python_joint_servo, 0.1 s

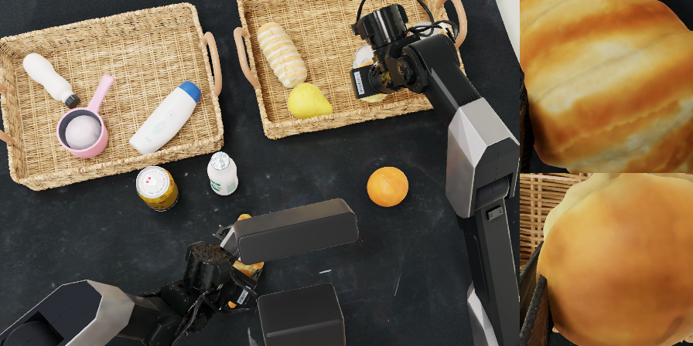R joints 14 117 -134 63 -9 8, 493 -247 85, 32 2 -95, 3 -100 -1, 65. L joints -53 92 -30 -32 21 11, 248 53 21, 44 -47 -76, -73 -69 0, 71. Camera 72 59 1142, 28 -7 -96, -23 -97 0
right.servo_j([0.241, 2.034, -2.343, 1.101, -0.153, 0.132])
right.gripper.move(0.065)
left.servo_j([-0.932, 1.611, -0.530, -0.560, 0.369, 0.191])
left.gripper.move(0.071)

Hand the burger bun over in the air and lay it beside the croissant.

right.servo_j([0.281, 2.015, -2.421, 1.184, -0.144, 0.110])
right.gripper.move(0.024)
left.servo_j([-0.939, 1.605, -0.534, -0.548, 0.376, 0.188])
left.gripper.move(0.094)
